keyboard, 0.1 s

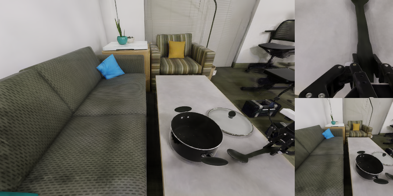R 540 491 310, -53 85 -8, -14 1 99, 26. Camera 526, -1 55 84, 100 1 0

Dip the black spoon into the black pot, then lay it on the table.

> a4 r19 w3 x26
